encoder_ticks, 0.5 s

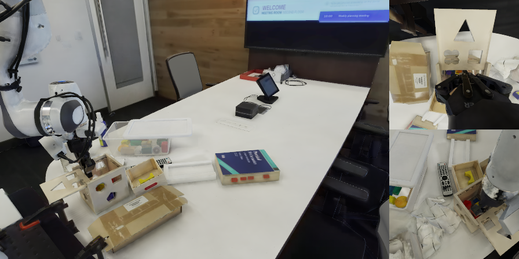R joints 25 28 3 -146 -17 175 50, 362 230 123, 0 1 -100, 11 99 1, 0. Camera 81 -511 643, 69 57 -45, 63 -78 -3
2337,2372,2081,385,1858,4037,2613,0

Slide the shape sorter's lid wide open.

2340,2349,2079,360,1857,4040,2617,0
